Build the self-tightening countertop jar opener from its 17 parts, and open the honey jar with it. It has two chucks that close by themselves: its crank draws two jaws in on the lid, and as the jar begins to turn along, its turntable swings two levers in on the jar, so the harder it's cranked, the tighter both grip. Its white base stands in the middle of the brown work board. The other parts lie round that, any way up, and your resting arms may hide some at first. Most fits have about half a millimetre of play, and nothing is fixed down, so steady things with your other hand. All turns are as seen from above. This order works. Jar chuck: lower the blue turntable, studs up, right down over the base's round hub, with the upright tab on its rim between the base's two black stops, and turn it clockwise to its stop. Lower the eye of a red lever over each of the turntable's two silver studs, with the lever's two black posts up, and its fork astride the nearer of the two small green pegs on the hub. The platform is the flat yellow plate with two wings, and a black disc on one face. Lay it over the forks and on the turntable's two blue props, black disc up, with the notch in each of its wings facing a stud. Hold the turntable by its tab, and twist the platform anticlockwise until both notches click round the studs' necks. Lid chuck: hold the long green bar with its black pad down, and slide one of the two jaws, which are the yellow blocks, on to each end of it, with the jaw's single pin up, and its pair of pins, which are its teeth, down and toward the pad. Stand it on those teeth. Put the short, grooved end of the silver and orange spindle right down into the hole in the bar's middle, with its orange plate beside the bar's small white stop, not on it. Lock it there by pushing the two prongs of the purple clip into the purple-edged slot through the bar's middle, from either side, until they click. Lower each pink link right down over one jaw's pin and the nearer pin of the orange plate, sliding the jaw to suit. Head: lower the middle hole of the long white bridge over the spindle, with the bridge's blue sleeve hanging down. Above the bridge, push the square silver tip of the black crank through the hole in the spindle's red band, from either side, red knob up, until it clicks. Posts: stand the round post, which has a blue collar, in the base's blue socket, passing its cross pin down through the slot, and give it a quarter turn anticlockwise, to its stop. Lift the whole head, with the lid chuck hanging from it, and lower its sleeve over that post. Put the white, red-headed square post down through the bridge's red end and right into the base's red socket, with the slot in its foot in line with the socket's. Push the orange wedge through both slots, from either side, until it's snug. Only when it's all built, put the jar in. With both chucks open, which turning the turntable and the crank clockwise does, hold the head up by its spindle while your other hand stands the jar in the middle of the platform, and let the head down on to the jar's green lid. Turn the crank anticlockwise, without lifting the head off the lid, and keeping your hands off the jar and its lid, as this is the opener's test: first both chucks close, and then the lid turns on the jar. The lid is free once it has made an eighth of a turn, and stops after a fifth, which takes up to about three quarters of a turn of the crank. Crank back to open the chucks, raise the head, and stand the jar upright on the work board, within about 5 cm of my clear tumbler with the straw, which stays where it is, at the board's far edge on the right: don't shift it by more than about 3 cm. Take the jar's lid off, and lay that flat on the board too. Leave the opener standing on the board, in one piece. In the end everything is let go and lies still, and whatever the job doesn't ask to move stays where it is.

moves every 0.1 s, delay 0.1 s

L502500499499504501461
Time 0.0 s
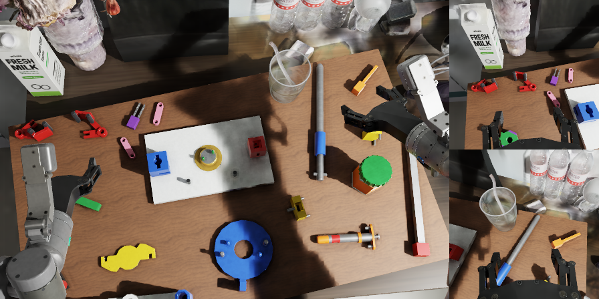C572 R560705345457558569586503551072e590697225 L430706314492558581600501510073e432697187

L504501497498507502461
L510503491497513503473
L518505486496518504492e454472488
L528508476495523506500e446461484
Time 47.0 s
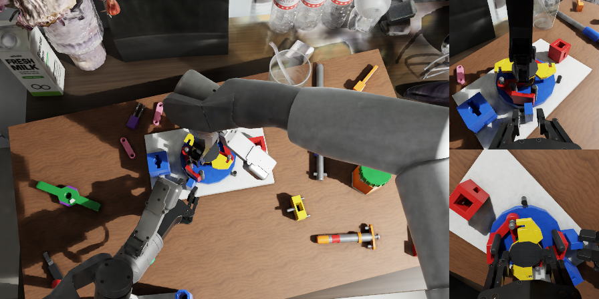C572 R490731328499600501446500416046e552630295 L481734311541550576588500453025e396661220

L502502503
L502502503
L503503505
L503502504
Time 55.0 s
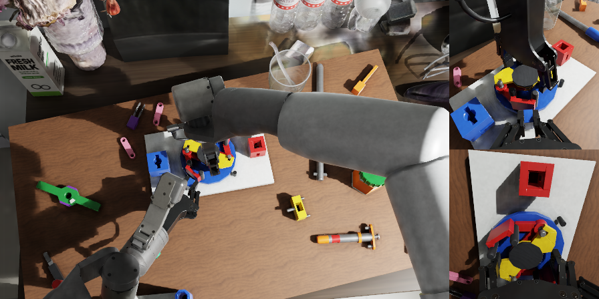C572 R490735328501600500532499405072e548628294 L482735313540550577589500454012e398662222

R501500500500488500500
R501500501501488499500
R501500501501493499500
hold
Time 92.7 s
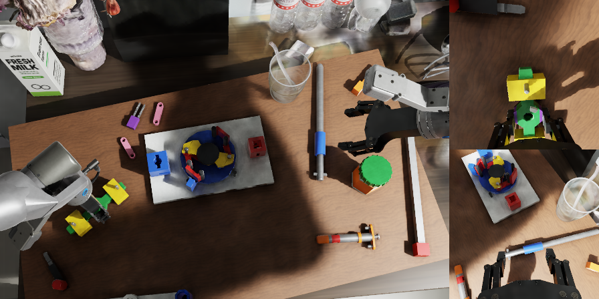C572 R551703328435574517525500597058e634631251 L434741300501600500431501572039e403625244

L500500500
hold
L500499499
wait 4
L500493499500501500490
L500485499
L510480493500509500490
L520479486500516500490
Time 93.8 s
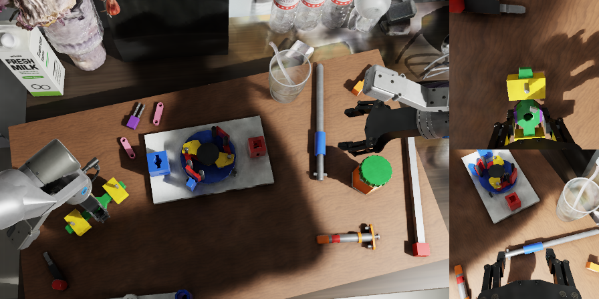C572 R551703328435574517525500597058e634631251 L435737299501600499433501574039e403623244

L536487475500523499490
L546494468501527500490e504494503
L542505469499525500490e506503507
L534512476499521499490
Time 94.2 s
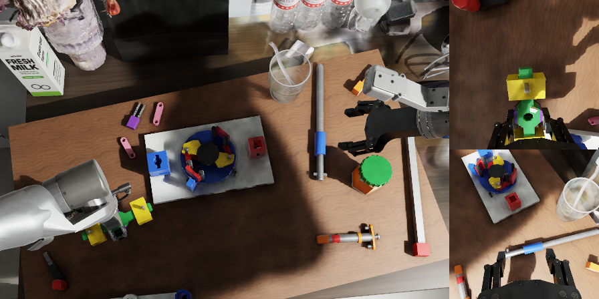C572 R551703328435574517525500597058e634631251 L449733290500600500460500592039e404619244

L518517486500512499490
L507519493499506500490
L501512498
L500504499e499506500
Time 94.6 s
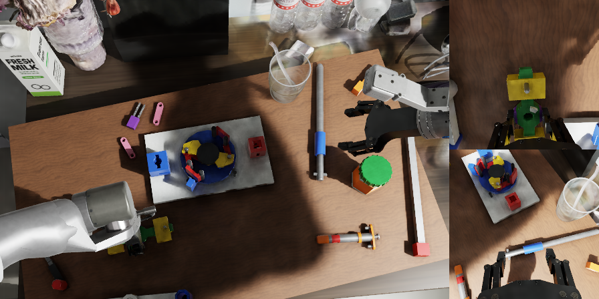C572 R551703328435574517525500597058e634631251 L456739286501600499476501597039e406621247

Le497505498
hold
hold
hold
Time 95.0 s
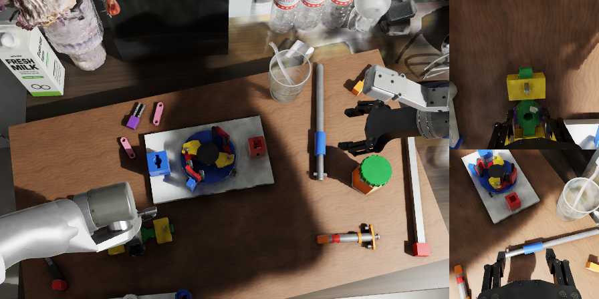C572 R551703328435574517525500597058e634631251 L456740286501600499476501597039e406623247

L501501500
L501502501501499500490
L501504501
L501505500
L501505499
L501505501e498509499
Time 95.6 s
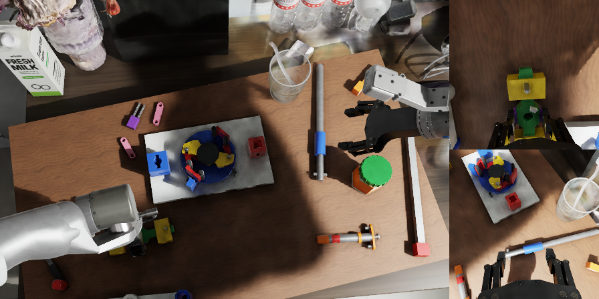C572 R551703328435574517525500597058e634631251 L456741286500600500475500597039e406624247

L500500500
L500500500
hold
hold
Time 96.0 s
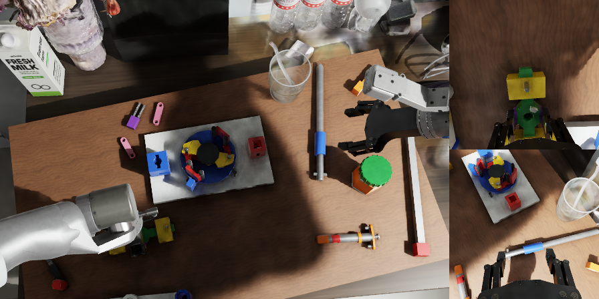C572 R551703328435574517525500597058e634631251 L456741286501600500475500597039e405626247

hold
R500502497499498497474 L500501500500500500514
R499503494499497494474 L500500500500500500508
R496508483498495489482 L500492500500501500505
R494513473497494485500 L500483501
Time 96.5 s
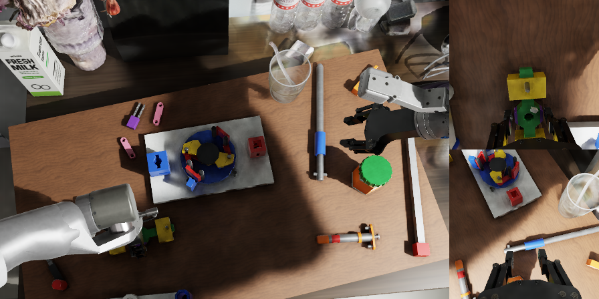C572 R552704326440579514523499597034e634632252 L456741286501600500475500597047e405625247

R490518460496492482500 L500479501499494500500
R489524450496490480500 L499479500498487500500
R487527447495489480500 L499483502497479500500
R488528447495490480500 L498486502496472500500
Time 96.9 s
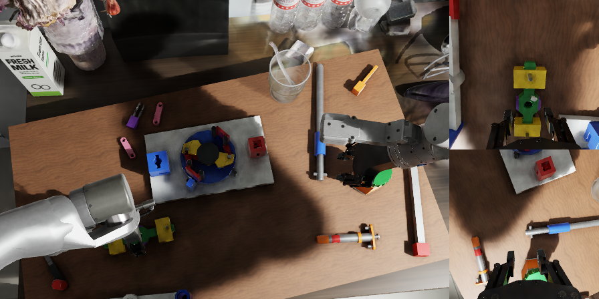C572 R550713310464593506512498599032e632633256 L456733286500600497463503593047e403623245

R488531448495490480500 L496489503495469499500e493509493
R489533449495490480500 L495490503495469498500e496501495
R491533460495491483500 L490490507495469500500
R494532470496492485500 L490490506495469500500
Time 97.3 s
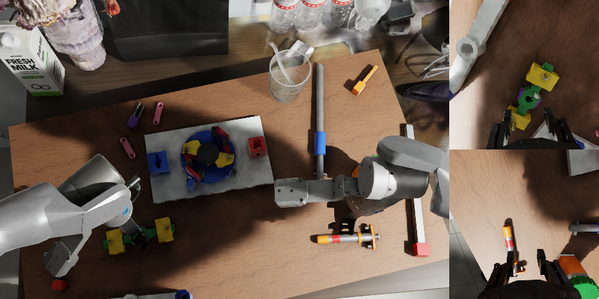C572 R547726291492600498499502600032e625637267 L455729286505599490426511566047e401626242

R500526487498496490500 L490491506495470500500
R508521502502498493500e482488520 L488491506495470500500e506470502
R505512502 L487491506494469500500e506470501
R502504500 L485490507494470502500
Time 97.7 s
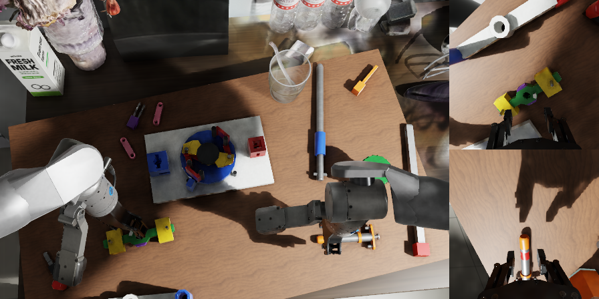C572 R546735286503600496495504600032e615634278 L453726286514598485407518531047e401621242

L486491507494470501500
L487491506495470500500e492497489
Re496491505 L486492505495469499500e486505484
Re495489506 L489492504494469497500
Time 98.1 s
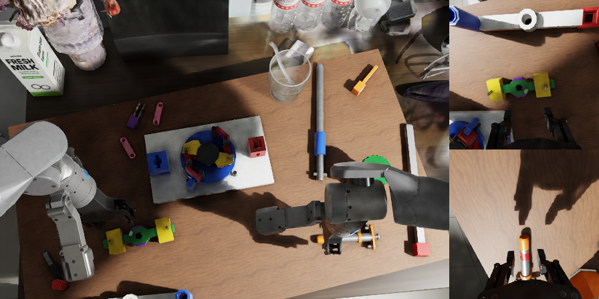C572 R547736285503600496495504600032e615634278 L448721288522596484404519479047e401615239

R502499502 L488491505494469497500
L486491506494469498500e485509480
L486491505494469497500e483514477
Re495489505 L490491505494469495500
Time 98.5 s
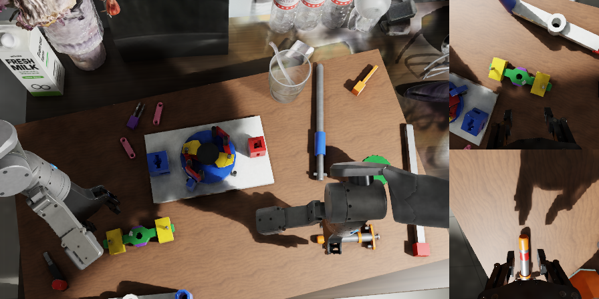C572 R547735286503600496495504600032e614631279 L443718290533594488424519437047e396617232

Re493487506 L488490505494470495500
R501499502 L487490505494470495500
R500500500 L486490505494469495500e487509474
L486490504494469495500e488511473
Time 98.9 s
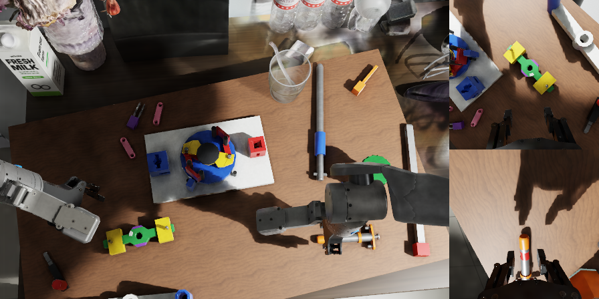C572 R547735286503600496495504600032e613629280 L439714292544590498462516409047e391619223

Re493488506 L488489505495470493500
Re492486507 L488489505496470493500
R501500503 L486489506496470492500
L486488506497470491500
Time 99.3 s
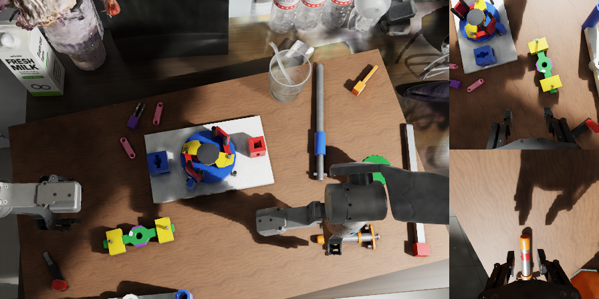C572 R547735285503600496494504600032e611626282 L433710295550586513507511401047e388622212

L485488506498470491500
L486488505498470490500
Re494489504 L489490505499475491500
Re494489504 L491492503501480492500
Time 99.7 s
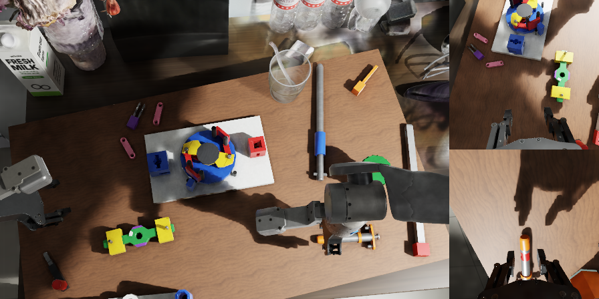C572 R547736285503600496495504600032e611625282 L427705297551580533550504413047e386625201

R501499502 L496495502501486494500
L498498500501490495500
L501498499501495497500
L500500498
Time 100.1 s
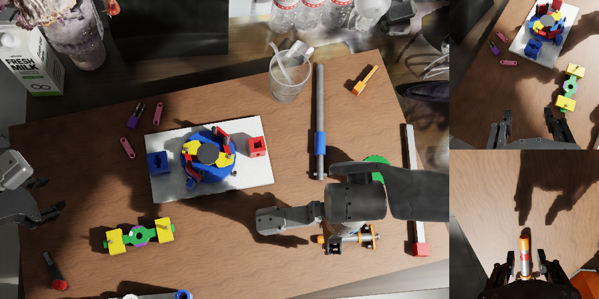C572 R547736286503600496495504600032e609623283 L425704298550575544566501425047e386628194

hold
hold
hold
hold
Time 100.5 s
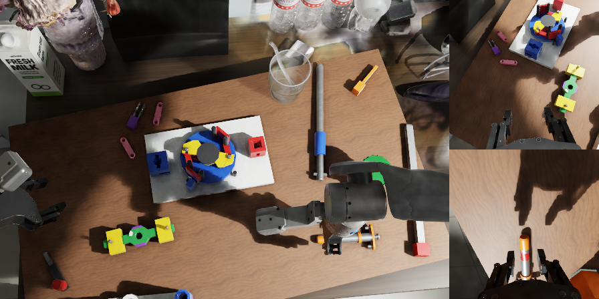C572 R547736286503600496495504600032e609623283 L425704298550575544566500425047e386628193

R502507499
R502512498
R503513497
R502511498
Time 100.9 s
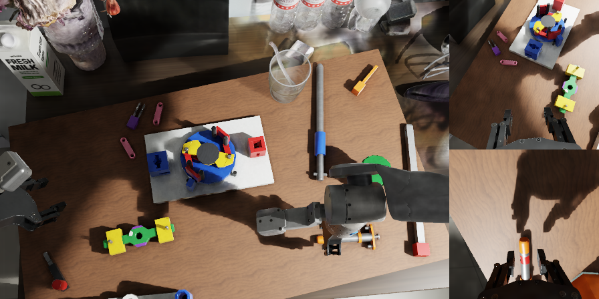C572 R547738285503600496495504600032e609624283 L425704298550574544566500425047e386628193

R502509499
R501508499
R501508499
R501505499
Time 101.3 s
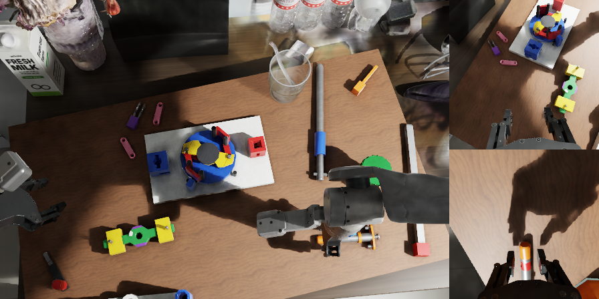C572 R547742285503600496495504600032e608626284 L425704298550574544566500425047e386628193

R501505499
R500506499
R501506499
R500504499499500500475
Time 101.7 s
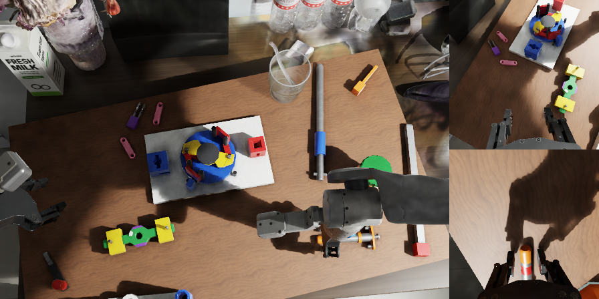C572 R548743285503600496495504600032e608627284 L425704298550574544566500425047e386628193

R501502499499500500475
R501501499500500500484
R501501499500500500492
R501501499500500500492
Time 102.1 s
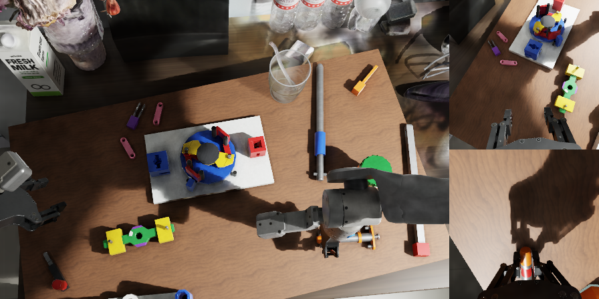C572 R547744285503600496495504600016e607627284 L425704298550574544566500425047e386628193

R501501499500500500492
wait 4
R501492499
R501484499
R494477502502502506490
R489473503504504513490
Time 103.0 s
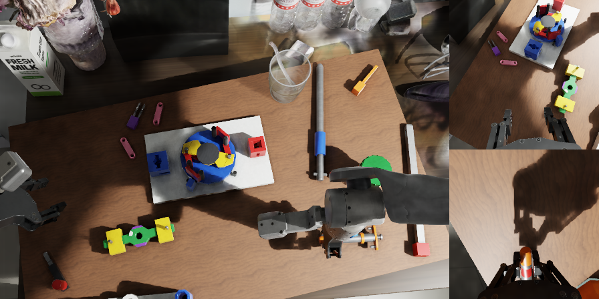C572 R548740284502600496495504600016e610626282 L425704298550574544566500425047e386628193

R475472506507506521490
R464473507508508526490
R456474507509509528490e529515464
R454476507508510528490e521517471
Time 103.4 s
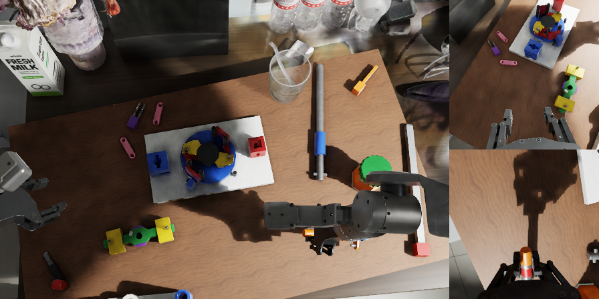C572 R536730287470595506504495600016e622625271 L425704298550574544566500425047e386628193

R452479504507509528490
R452481505508509528490
R451483504508509528490
R451484503507508527490
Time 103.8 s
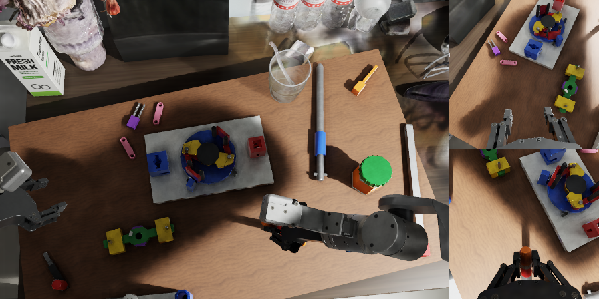C572 R515720290436573523522489597016e626632265 L425704298550574544566500425047e386628193

R451485503507507527490
R452486504507508527490e478540518
R454488502507508527490e472549516
R456489502507508528490
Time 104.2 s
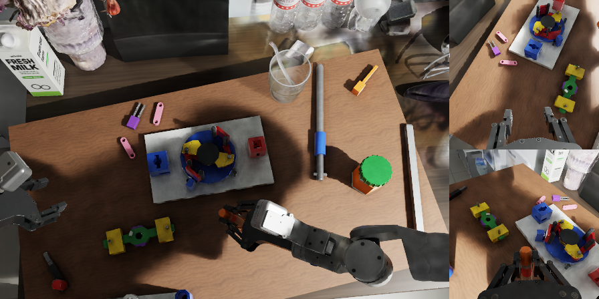C572 R495712292416538538538491592016e619644272 L425704298550574544566500425047e386628193

R465493501505507523490
R474496500504506519490
R485497500504504514490
R492499500503503510490
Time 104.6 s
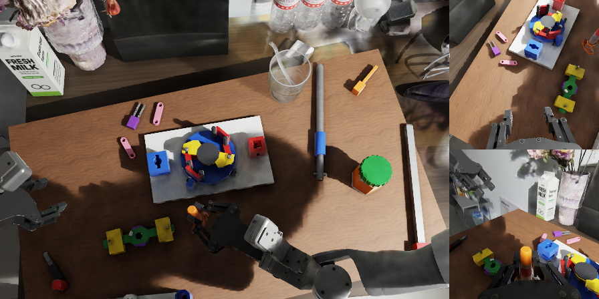C572 R482709293413507548548498588016e607661275 L425704298550574544566500425047e386628193

R497499502501502505490
R498499501
R499498501e502503496
R499497501e502503496
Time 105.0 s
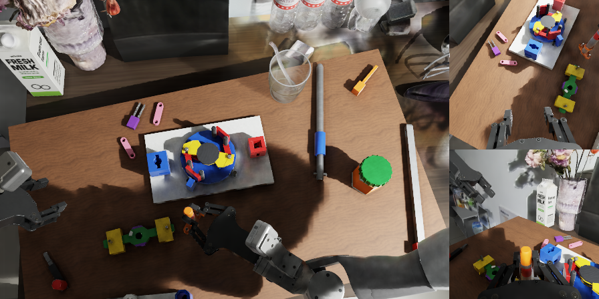C572 R481709293413501550550500587016e604665274 L425704298550574544566500425047e386628193

R500498502
hold
hold
R495497496
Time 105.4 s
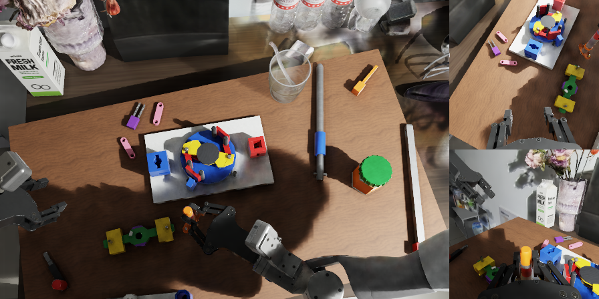C572 R481709293414501550550500586016e604666273 L425704298550574544566500425047e386628193

R491497491
R480493484
R472491481
R458488483
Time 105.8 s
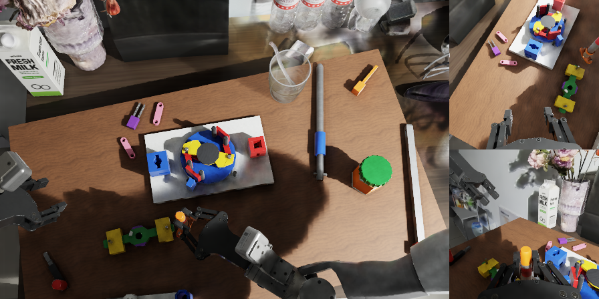C572 R476708289414501551551499586016e601668274 L425704298550574544566500425047e386628193

R450489488
R454494497e468522498
R463502505e474519494
R480511507
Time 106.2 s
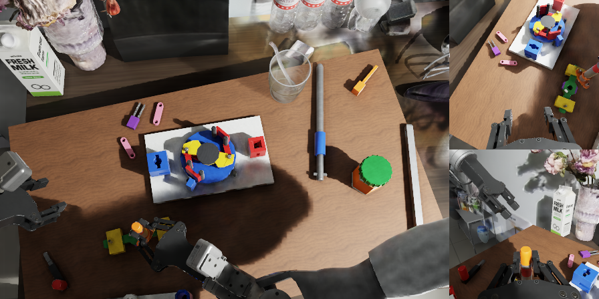C572 R459705285413500550550500587016e588675274 L425704298550574544566500425047e386628193

R490514503
R497510501
R498503499
R499500498
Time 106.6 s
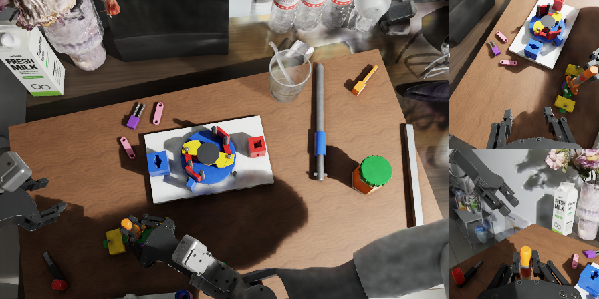C572 R455709287414501551550500586016e584678273 L425704298550574544566500425047e386628193

R499500498
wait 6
R499500500
R499501500500499500490
R500503500
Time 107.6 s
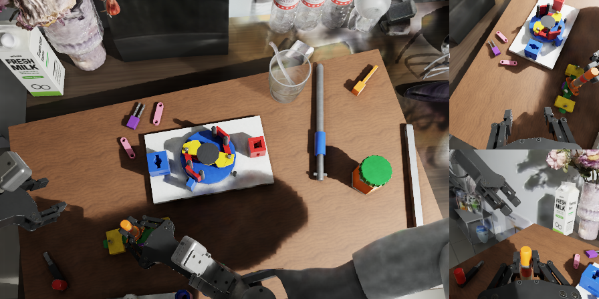C572 R454709286413500550550500587016e584679273 L425704298550574544566500425047e386628193

R501504501
R500505501
R500506499
R500506498
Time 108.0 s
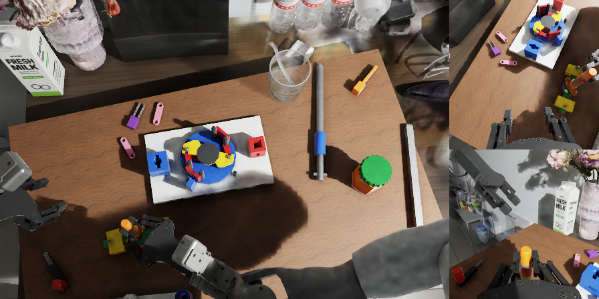C572 R454710287413500550550500587016e584679273 L425704298550574544566500425047e386628193

R500506498
R499505498
R499506498
R500508499
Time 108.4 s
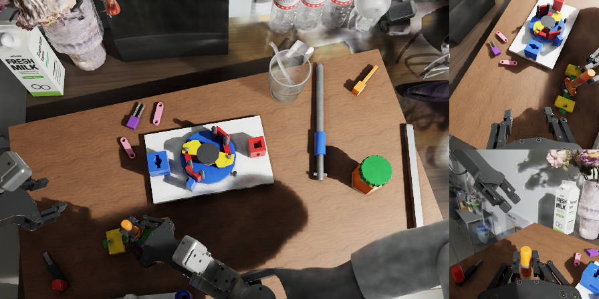C572 R454711287413500550550500587016e583679272 L425704298550574544566500425047e386628193

R501510499
R501513499
R502515498
R500500500500500500490
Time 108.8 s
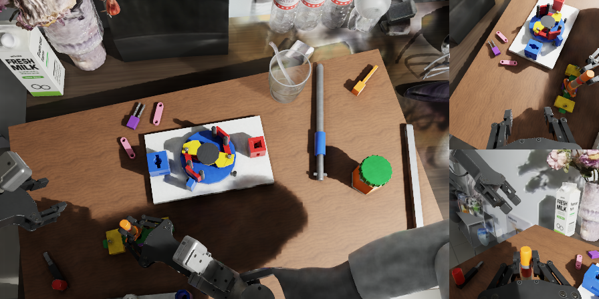C572 R454711287413497549549501587016e582680272 L425704298550574544566500425047e386628193

hold
hold
hold
hold
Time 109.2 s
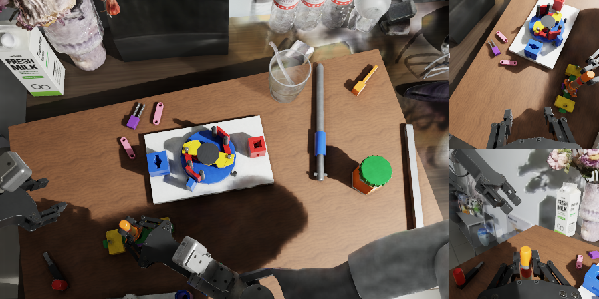C572 R454711287413498549549501587016e582680272 L425704298550574544566500425047e386628193

R500500501
R500499500
R502499499
R504500499501501499490
R502503499
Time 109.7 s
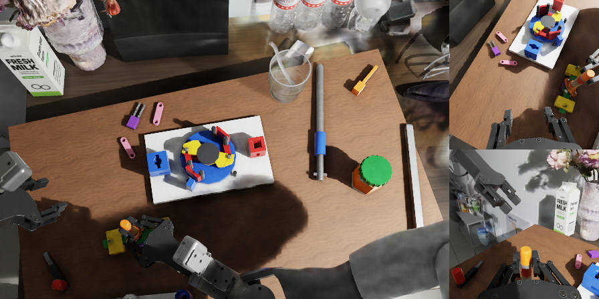C572 R454711287413498550550500587016e583680272 L425704298550574544566500425047e386628193

R500505498
R500506498
R500507498
R500510498
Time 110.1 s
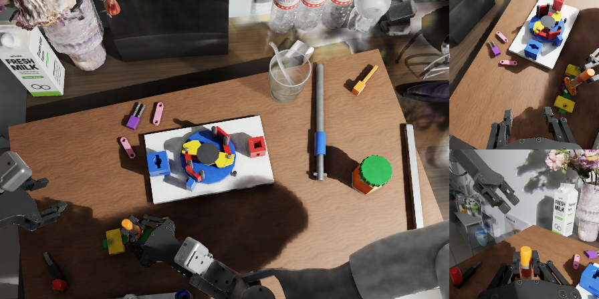C572 R454711287414497550550500586016e583680272 L425704298550574544566500425047e386628193

R500512498
R501514497
R500500500500500500490
hold
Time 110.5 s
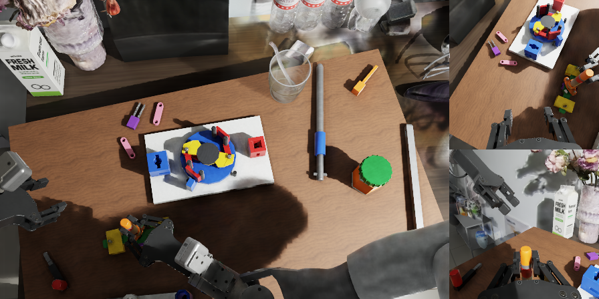C572 R454711288414495550550500586016e582680271 L425704298550574544566500425047e386628193

hold
hold
hold
R500500500
R500498500
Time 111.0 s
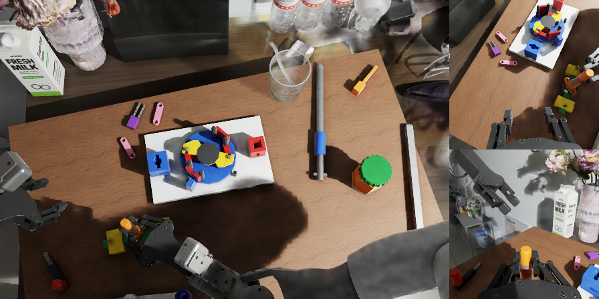C572 R454711288414496550550500586016e582680271 L425704298550574544566500425047e386628193

R500499499500500501490
R500500498501499502490
R499502497
R498504497
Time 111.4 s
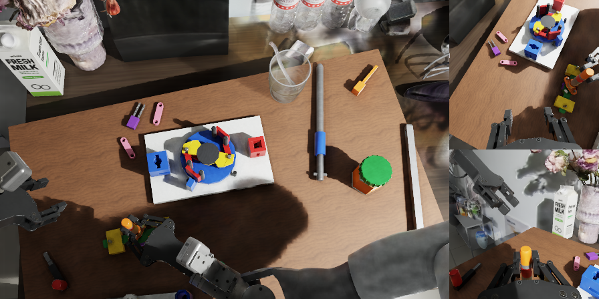C572 R454711288414495550550500586016e582680271 L425704298550574544566500425047e386628193

R499506497
R500507498
R500509497
R500512497
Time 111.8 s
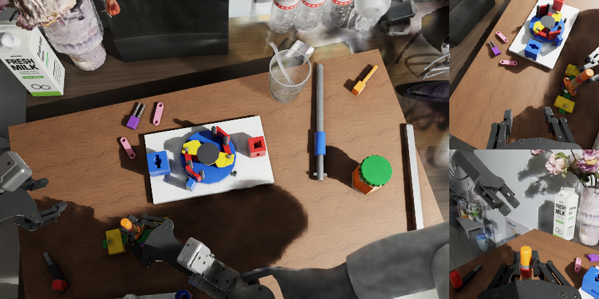C572 R454711288414493550550500587016e582681271 L425704298550574544566500425047e386628193

R500500500500500500490
hold
hold
hold
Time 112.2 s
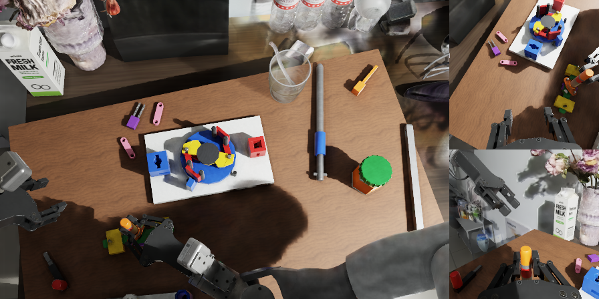C572 R454711288414493550550500587016e582681271 L425704298550574544566500425047e386628193

hold
R500500500
R500498500
R501499498501500501490
R502499496
R502499495
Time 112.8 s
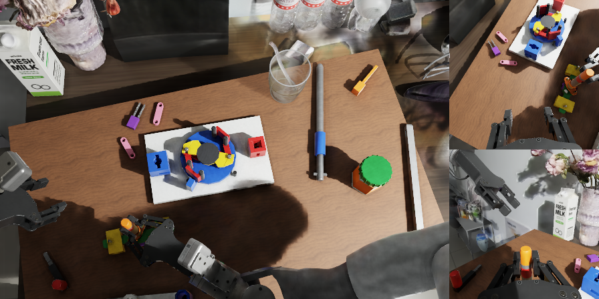C572 R454711287414492550550500587016e582681271 L425704298550574544566500425047e386628193

R501501496
R500503498
R500503499
R499502498
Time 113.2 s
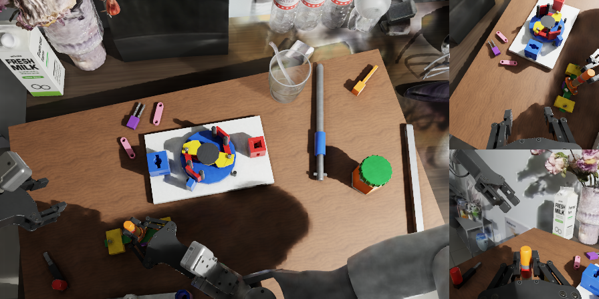C572 R455712287414493550550500586016e582681270 L425704298550574544566500425047e386628193

R498502498
R497503498
R498504498
R498505498
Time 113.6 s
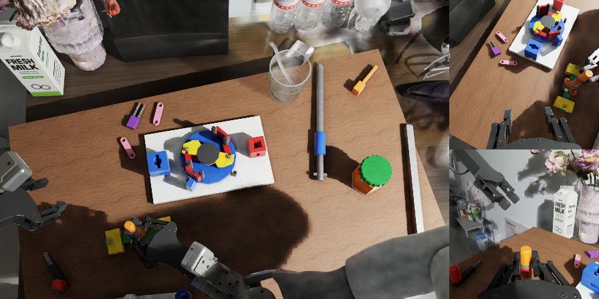C572 R455714287414492550550500586016e581682270 L425704298550574544566500425047e386628193

R499505498
R500505498
R500505498
R500505498
